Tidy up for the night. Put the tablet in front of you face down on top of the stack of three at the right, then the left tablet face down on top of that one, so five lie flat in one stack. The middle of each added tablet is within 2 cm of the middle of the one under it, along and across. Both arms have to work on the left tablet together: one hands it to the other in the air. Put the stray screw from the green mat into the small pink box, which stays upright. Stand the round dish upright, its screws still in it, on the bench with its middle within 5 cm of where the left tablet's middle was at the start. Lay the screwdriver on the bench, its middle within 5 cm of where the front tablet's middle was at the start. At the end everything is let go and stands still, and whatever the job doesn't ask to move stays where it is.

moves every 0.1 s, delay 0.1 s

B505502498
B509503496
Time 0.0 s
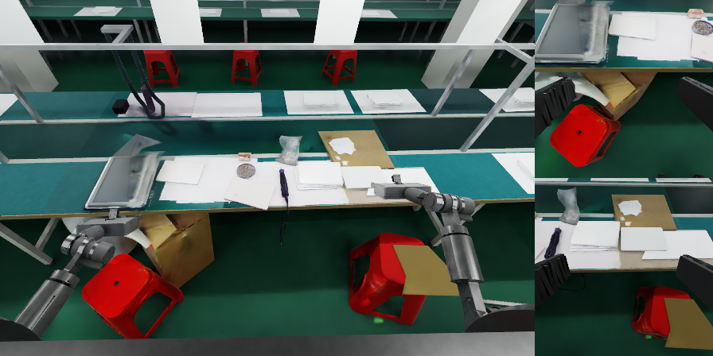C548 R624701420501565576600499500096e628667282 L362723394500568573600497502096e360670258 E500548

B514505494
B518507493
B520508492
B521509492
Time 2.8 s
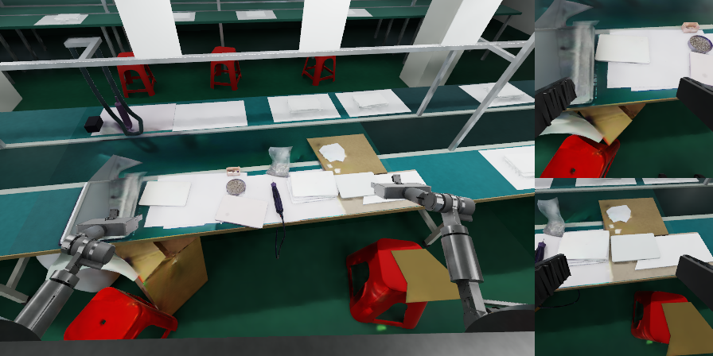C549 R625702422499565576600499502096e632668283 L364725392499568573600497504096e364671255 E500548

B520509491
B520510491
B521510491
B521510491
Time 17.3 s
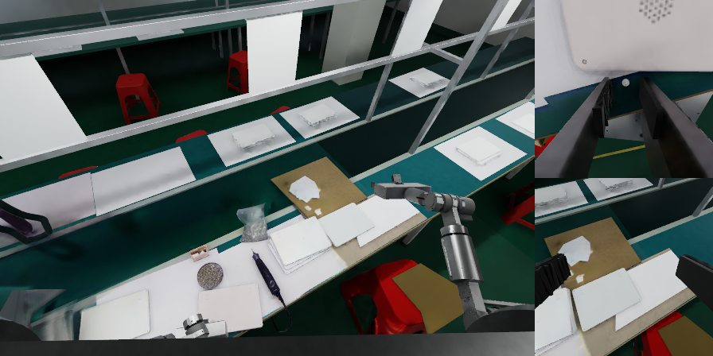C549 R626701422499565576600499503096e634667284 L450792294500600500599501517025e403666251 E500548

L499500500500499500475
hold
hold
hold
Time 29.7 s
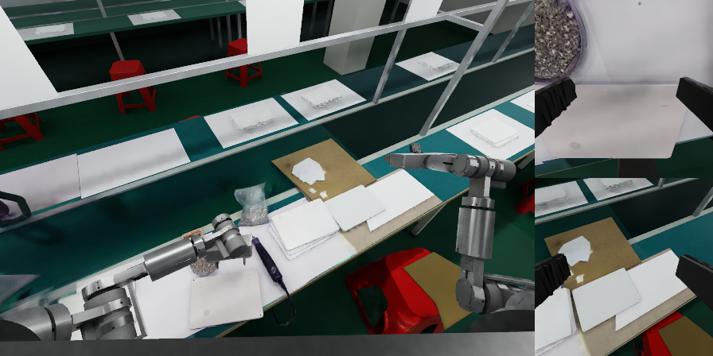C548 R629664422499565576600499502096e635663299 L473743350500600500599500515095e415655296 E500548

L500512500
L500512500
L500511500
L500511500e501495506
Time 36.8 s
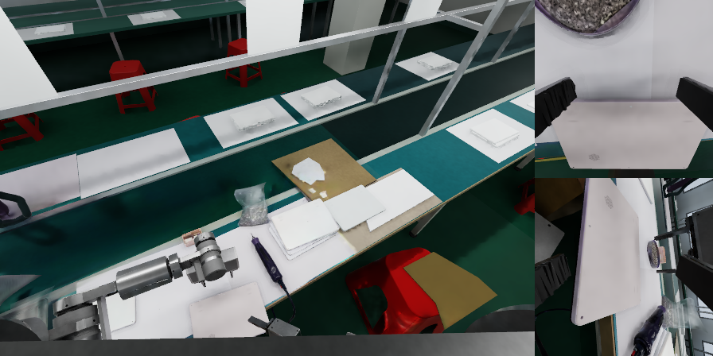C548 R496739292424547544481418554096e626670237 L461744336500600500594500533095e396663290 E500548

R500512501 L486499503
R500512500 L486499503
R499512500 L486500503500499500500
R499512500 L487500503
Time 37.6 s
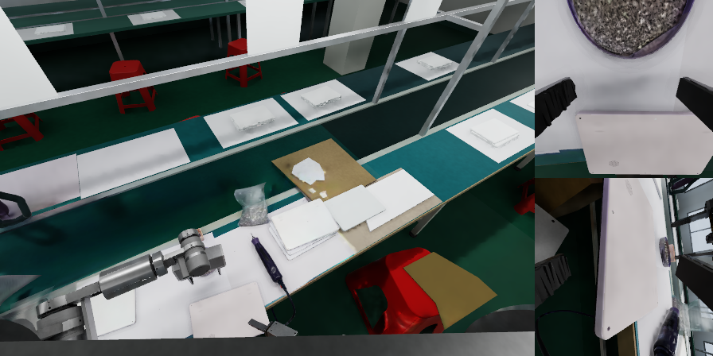C548 R496750293424547544481418554096e620670239 L450744338500600500594500534095e386664289 E500548

R497508508 L486500502
R496506510 L486499502
R496503511 L487499503
R496501512 L487500503
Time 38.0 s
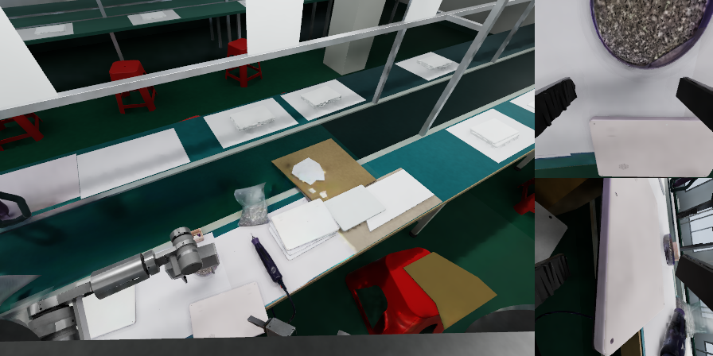C548 R494753297424547544481418554096e618671243 L444743339500600500594500534095e381665289 E500548

R495500512 L486500503
R495499512 L486499503
R495499512 L486499503
R496499513 L486500502
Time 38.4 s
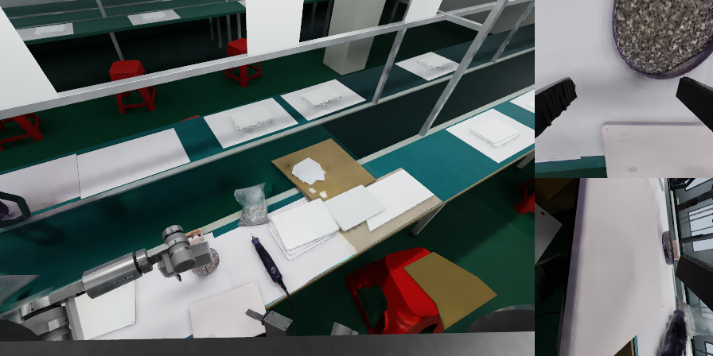C548 R492753302424547544481418554096e617672247 L438743341500600500594500534095e377665289 E500548

R497493508 L486500502499499500500
R499488502 L486499503
R500486499 L487499503
R500486499 L487499503
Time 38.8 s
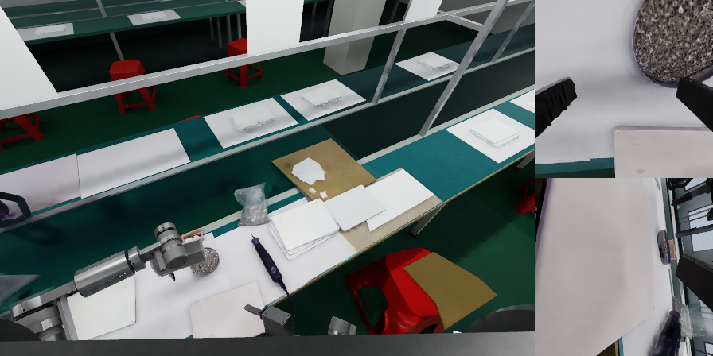C548 R492749304424547544481418554096e617672248 L432743342500600499594501535095e373665288 E500548

R500486500503500501460 L486499503
R500487500507500502460 L486500503
R500488499508501502460 L486500502
R500489499507501502460 L486499502
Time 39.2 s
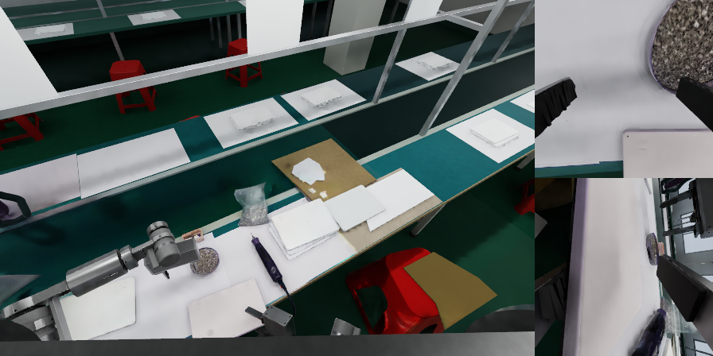C548 R492743305423542549483413547043e618671244 L426743343500600499594501535095e368664288 E500548

R499488499507500503472 L486499503
R499488499508500503486 L486499503
R500494499504500501480 L492500501
R500499499500500500483
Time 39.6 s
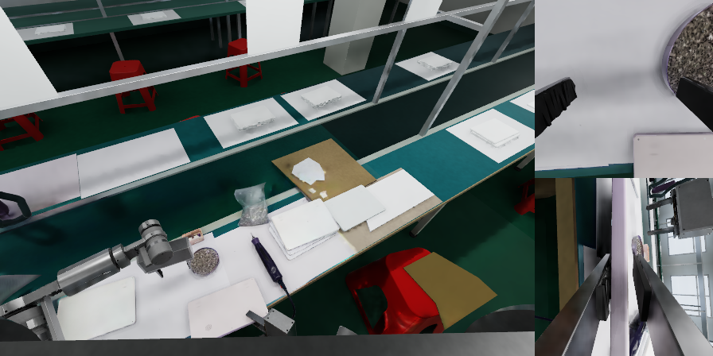C548 R492739304422535552485409538010e616670238 L421743344500600499594501535095e365664288 E500548

R500499500500500501491
R500499500500500501491
R500499500499500500491
R499493500500500500491 L495498501
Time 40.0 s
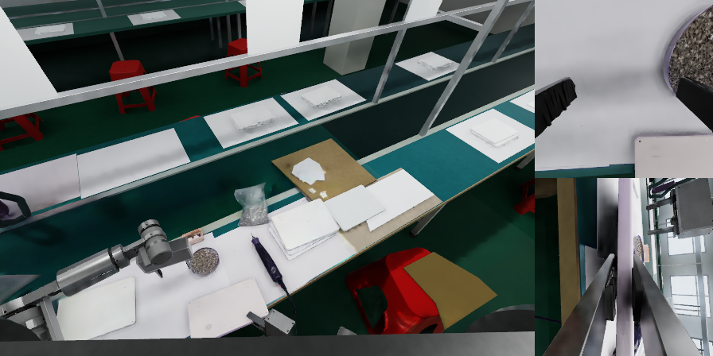C548 R492739304422535552485409539010e616670237 L421743344500600499594501535095e364664288 E500548

R499487500 L491496502
R500485500502500501491 L490496502
R500486500 L491496502
R501492500 L494497501
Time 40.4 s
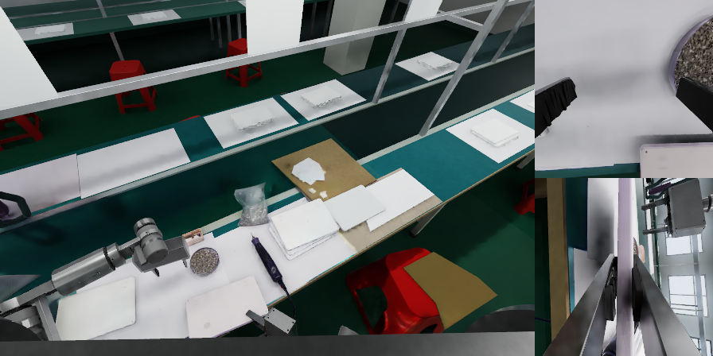C548 R491734305422533553487408537010e618670236 L418742344500600499594501535095e362664287 E500548

R500492499 L497497501
R500490499501500500491 L498496501
R500491500 L499495501
R500490500501500500491 L500494500
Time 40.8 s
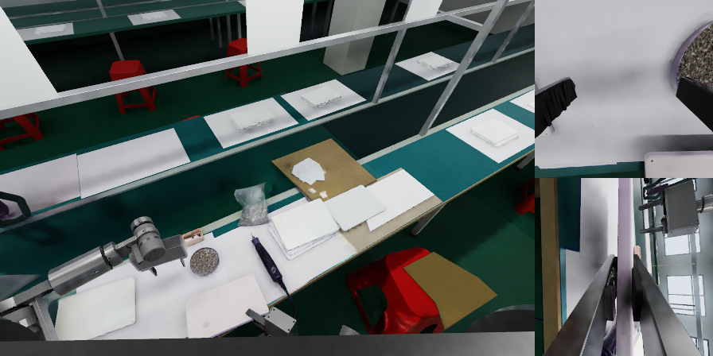C548 R492730305422532553487408536010e619669235 L417740344500600499594501535095e361663288 E500548

R500487500502500501491 L500493500
R500486499 L500493500
R500486500 L500493501
R500485500502500500491 L500492501
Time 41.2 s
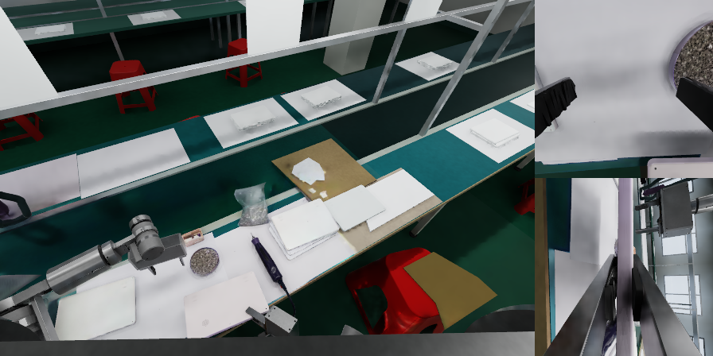C548 R491725305421531554487407534009e621669234 L417737344500600499594501535095e360663288 E500548

R500485499 L500492500
R500492499 L500496500
R500497500
hold
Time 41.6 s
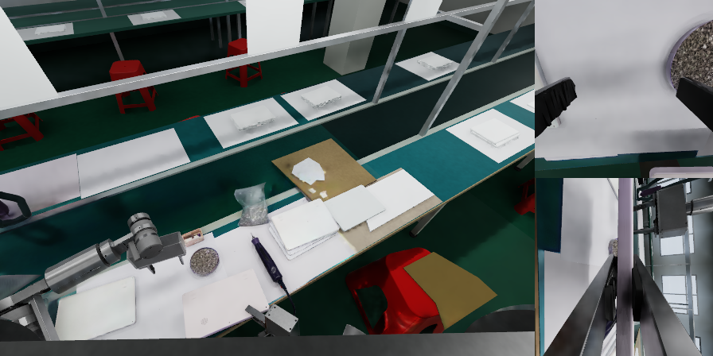C548 R492721305421530554487406533010e622669233 L417736344500600499594501535095e360663288 E500548

hold
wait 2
R502500502501500501491e501500501
R506501511e503501506
R513503523502501501491e506503512
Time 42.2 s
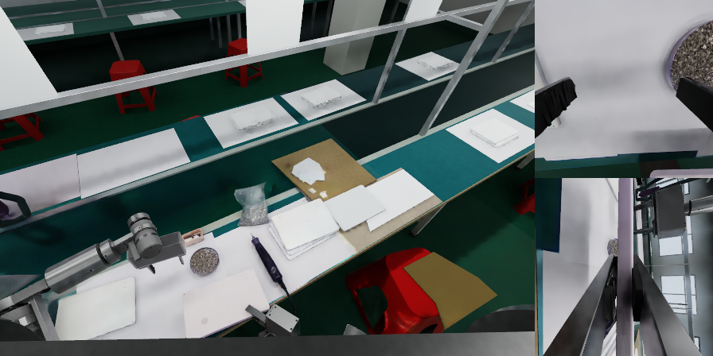C548 R493722306421529554488406533010e623670235 L417736344500600499594501535095e360663288 E500548

R519503534505501502491e508504517
R525505543505501502491e511504523
R529503550505501502491e514505528
R534502555505500502491e516504531
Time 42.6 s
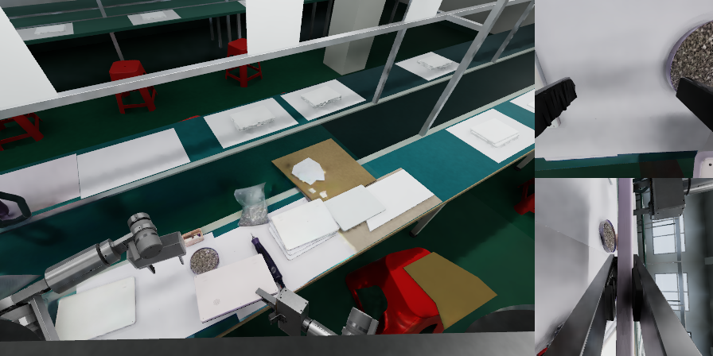C548 R502723324421522557492404526010e627671244 L417736344500600499594501535095e360663288 E500548

R538502558505498502491e517503534
R541501560504498501491e519501536
R544500561503498500491e520500538
R547499561502497500491e521498538
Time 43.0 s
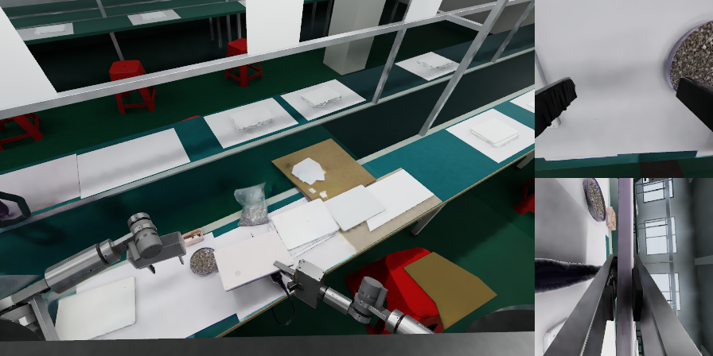C548 R518724349418517555494402520010e635672259 L417736344500600499594501535095e360663288 E500548

R550499559500496498491e521496538
R551498557499497497491e521494536
R552498554498498496491e520492534
R553498550496498496491e519491532
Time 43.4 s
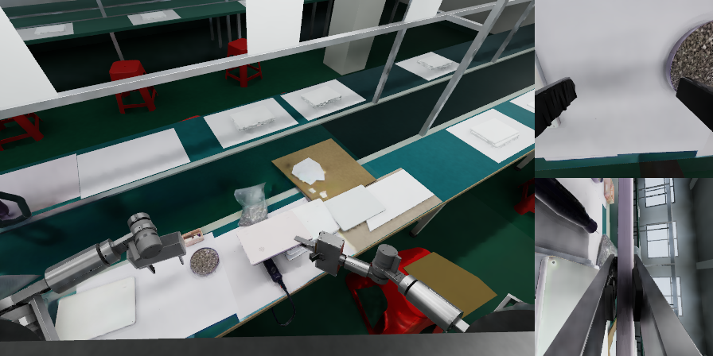C548 R539724373416521550489403522010e643670274 L417736344500600499594501535095e360663288 E500548

R552498546495499495491e518490529
R548497541495501495491e516490525
R543497534495501496491e514491520
R536497527496501496491e511492517
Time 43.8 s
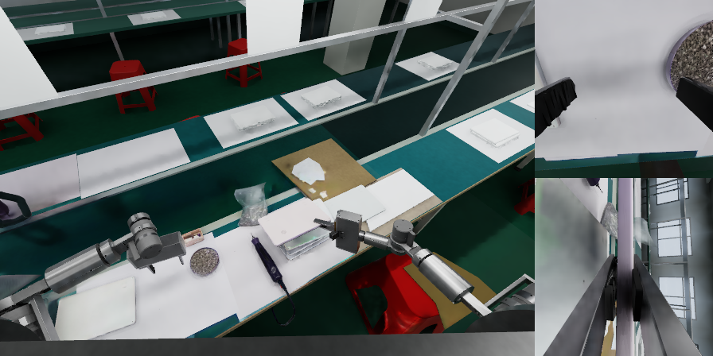C548 R559723390418530548483406530010e650666285 L417736344500600499594501535095e360663288 E500548

R527497520497502497491e509494511
R516498511e505496506
R507499505e502498503
R502499502
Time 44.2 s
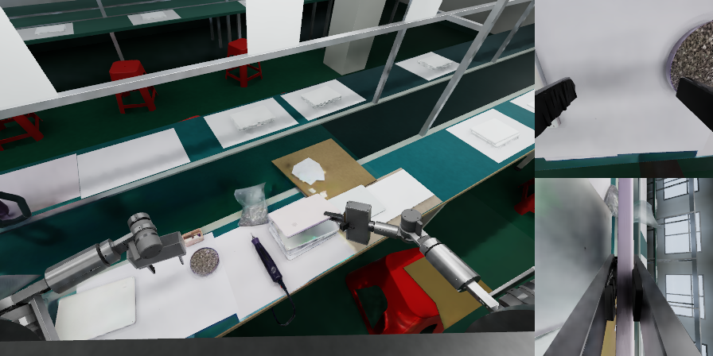C548 R567723395419534548481408533010e652665288 L417736344500600499594501535095e360663288 E500548

hold
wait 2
R502503499498503498491
R503506499495505495491
R502507498496503496491
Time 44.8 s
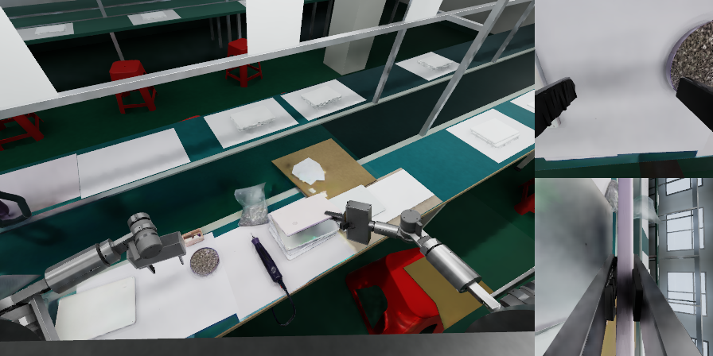C548 R568724396423539550479410537010e653665288 L417736344500600499594501535095e360663288 E500548

R501507498498502498491
R500505499
R499502499
R500503501499500500514
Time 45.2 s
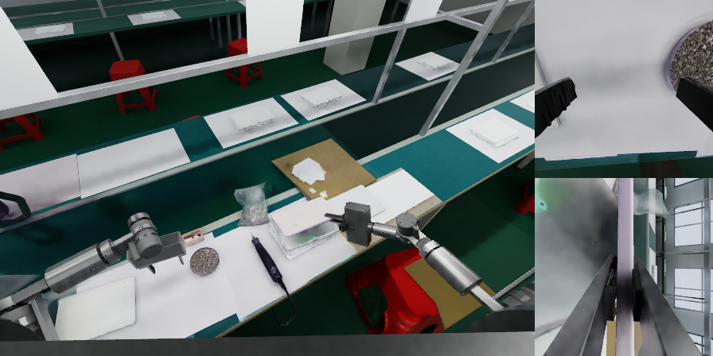C548 R568726395424541551478411539010e654664287 L417736344500600499594501535095e360663288 E500548

R500504502497500499509
R500504502496500498518
R500504502497500498515
R499504502497501499522
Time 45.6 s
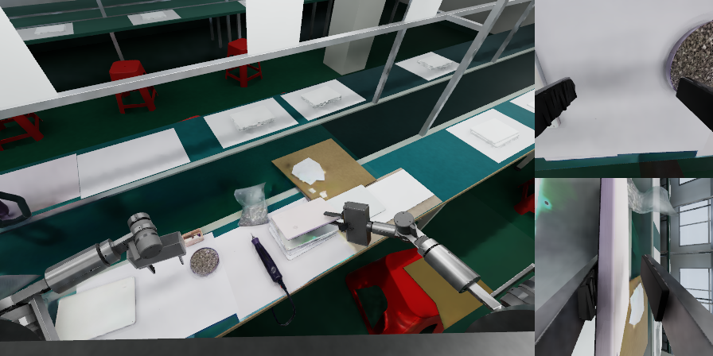C548 R568728396425545549476413543035e653664289 L417736344500600499594501535095e360663288 E500548

R499504502497501499518
R499504502496500499523
R500504502496500499518
R500503502497500498522
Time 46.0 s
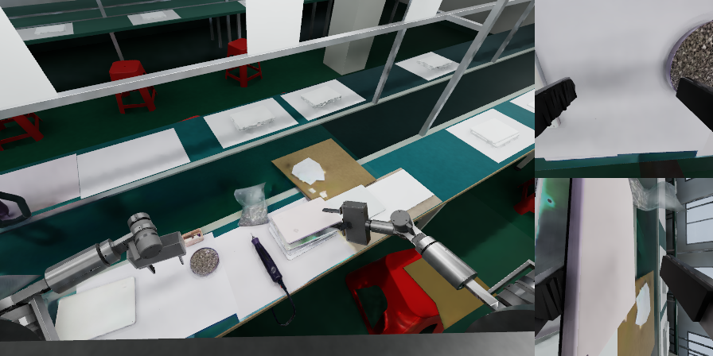C548 R568730397426549547475416548071e653664291 L417736344500600499594501535095e360663288 E500548

R500504501497500498518
R501503498498500499512
R502502495498500500507
R503501491
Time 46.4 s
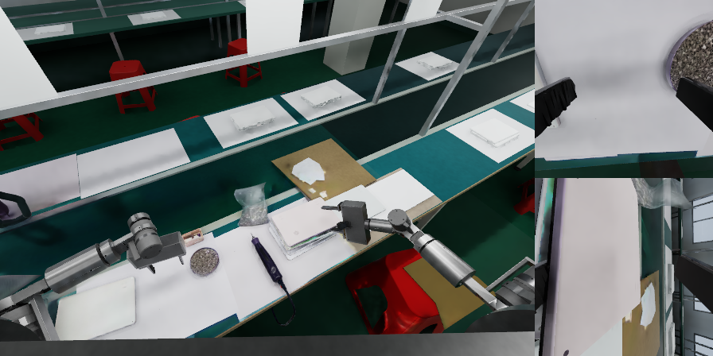C548 R568731396427552545474418551095e653664291 L417736344500600499594501535095e360663288 E500548

R505500489
R506500488
R506500488
R505498488
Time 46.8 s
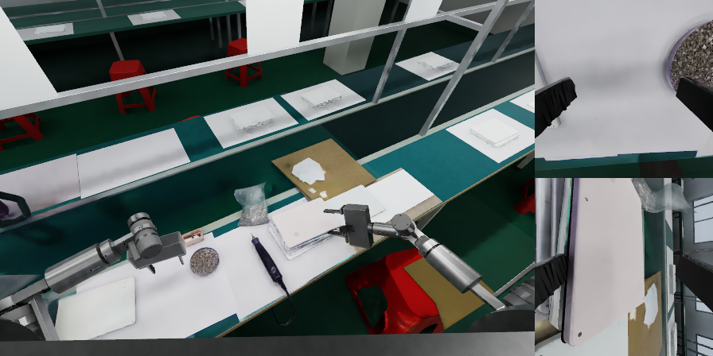C548 R570731391427552545474419552096e656664288 L417736344500600499594501535095e360663288 E500548

R504497489
R503498494
R503495496500502500500
R503491495500503500500
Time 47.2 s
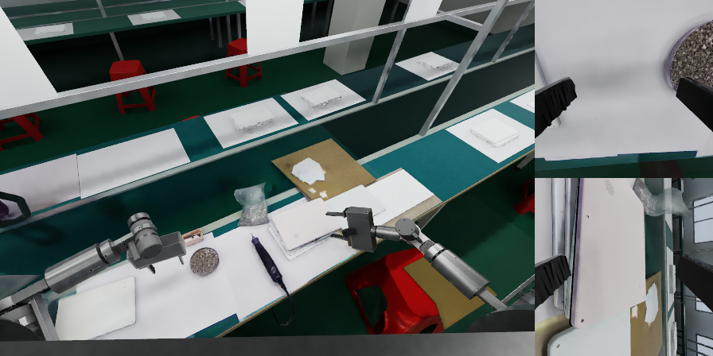C548 R572730388428552546474418552096e659664284 L416736344500600499594501535095e360663288 E500548

R502490495500505499500
R501489498500507499500
R500488497500507500500
R500487498500507501500
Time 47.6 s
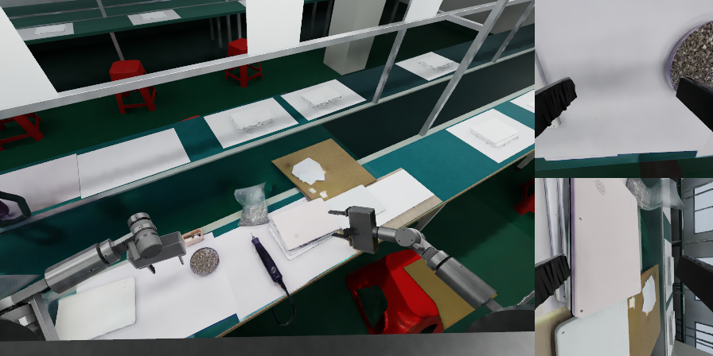C548 R573725387433553552479419554096e659665278 L417736344500600499594501535095e360663288 E500548

R500487498500507500500
R500487498500508500500
R500493498500504501500
R499499498
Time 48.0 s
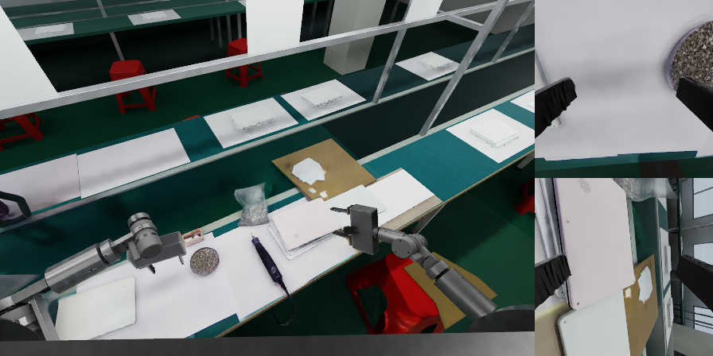C548 R573720386437552558485419556096e656667271 L417736345500600499594501535095e360663288 E500548

hold
hold
hold
L486506497499499500500e490500493
L447521490497499498500e464499476
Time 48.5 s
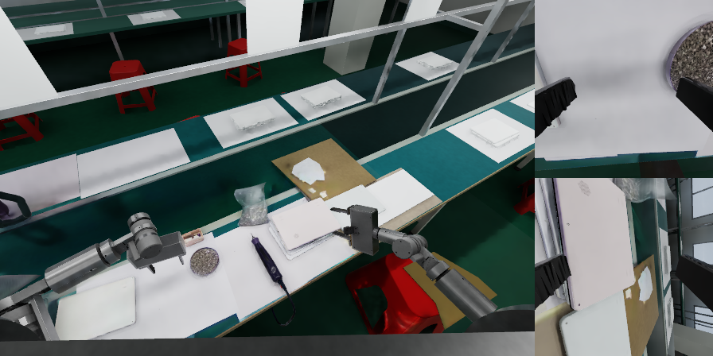C548 R573720386437552558484419556096e656667271 L415737344500600499594501535095e355662284 E500548

L400532482496498498500e435493457
L366529478e420482447
L357514481502499501500e419471448
L373499488504501503500e432466457
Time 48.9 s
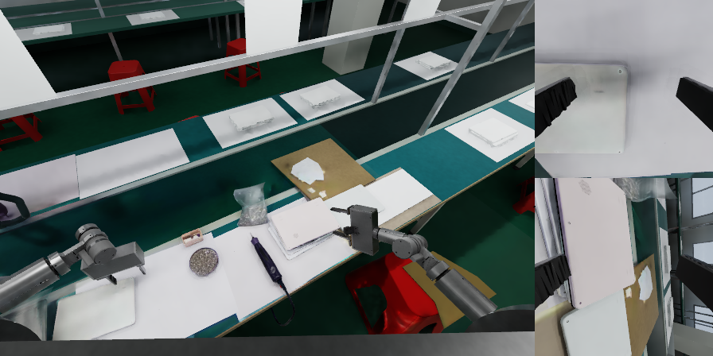C548 R573720387437552558484419556096e656667271 L364747336503600498593498537095e332657269 E500548

L417493494503501503500e459475476
L467496497e484489491
L494499498
hold
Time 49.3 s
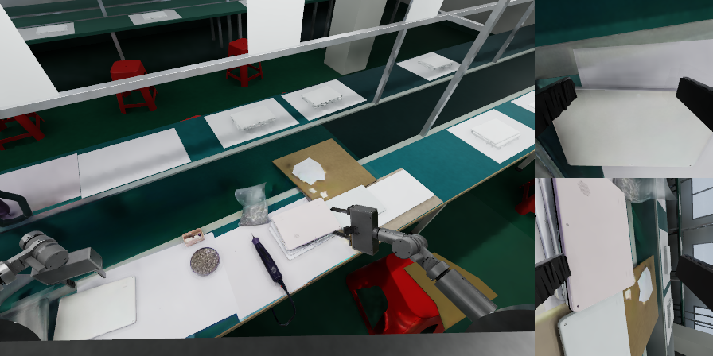C548 R573720387437552558484419556096e656667271 L344745334500600500593500536095e319650261 E500548

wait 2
L501505502500501501500
L503511505500502501500
L504512505
L504512504500502500500
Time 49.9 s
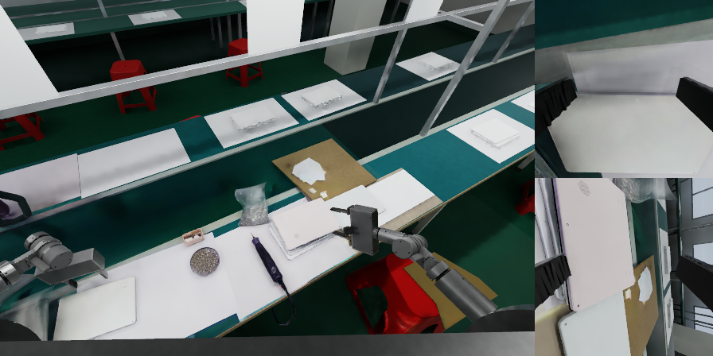C548 R573720387437552558484419556096e656667271 L344749336499600500594501534095e320651262 E500548

L502512503
L501513501
L501509500
L501504500
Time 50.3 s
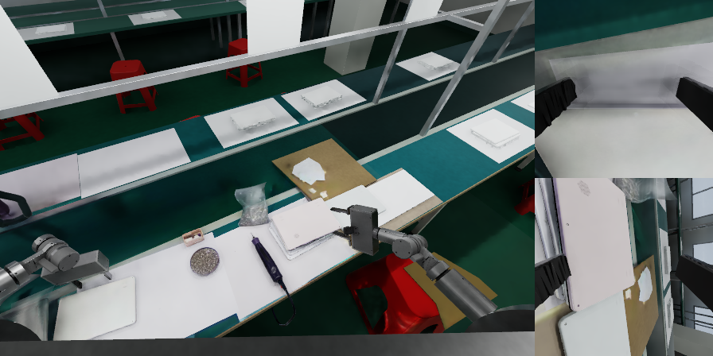C548 R573720387437552558484419556096e656667271 L345754336499600500594501533095e322653263 E500548

L502501495
L503500489
L503500486500498500500
L502500486500497500500
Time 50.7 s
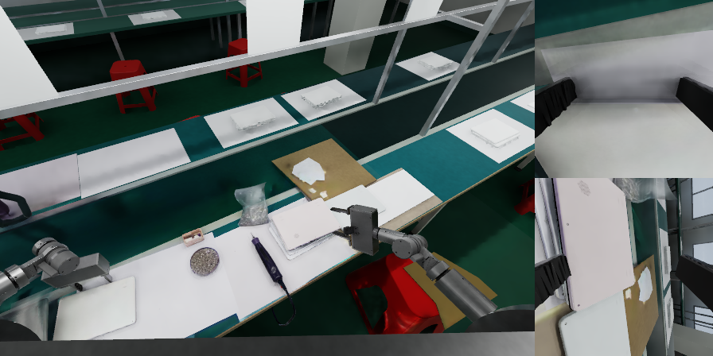C548 R573720387437552558484419556096e656667271 L346754333499600500594501534095e322653260 E500548

L502500486500497500500
L503500486500497500500
L502500488500497499500
L502500488499497499500
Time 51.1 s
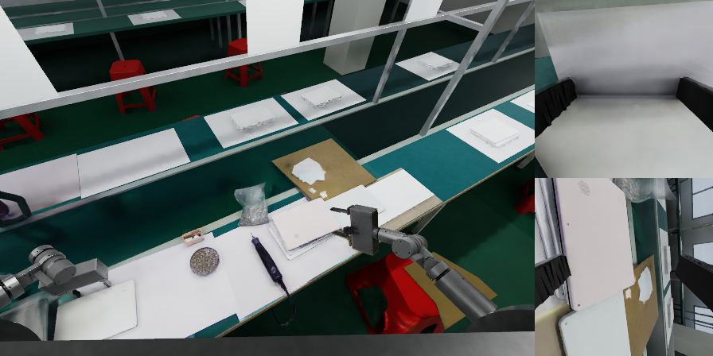C548 R573720387437552558484419556096e656667271 L347754328499600501592500538095e322652255 E500548

L503500486499497500500
L504500486500497500500
L503500488
L503500488500498500500
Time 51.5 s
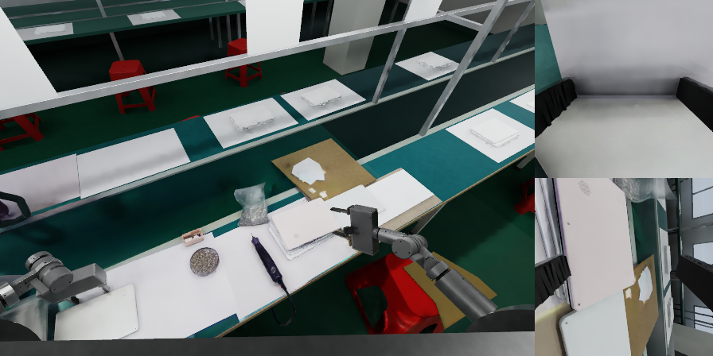C548 R573720387437552558484419556096e656667271 L348754323500600500591500542095e321652251 E500548

L503500486500497500500
L504500486500497500500
L504500487500498500500
L504500486500498500500
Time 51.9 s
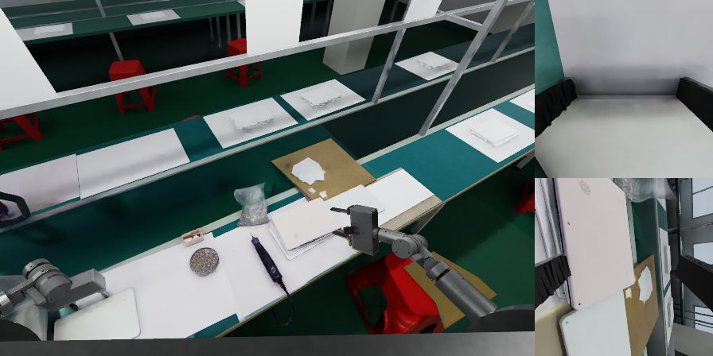C548 R573720387437552558484419556096e656667271 L350754317499600501589500545095e321652246 E500548

L504500486499497500500
L505500486
L505500487500498500500
L505500487500498500500
